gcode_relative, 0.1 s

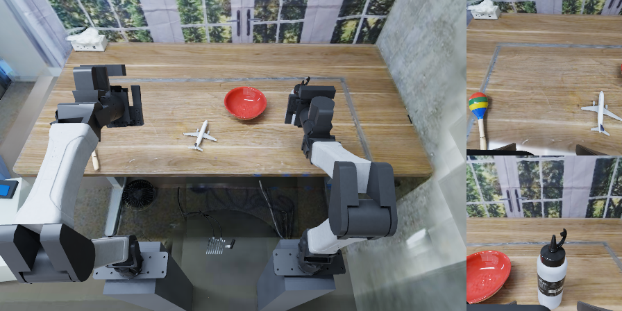R 441 -267 161, 97 -3 -25, -3 -100 1, 74. L 339 252 246, 77 1 -64, 2 -100 1, 73. Camera -169 -23 835, 54 -2 -84, -2 -100 1

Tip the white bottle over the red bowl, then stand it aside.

T1 G91 G1 X4.0 Y-0.9 Z-3.4 A-0.1 B-1.2 C-0.1 S73.6
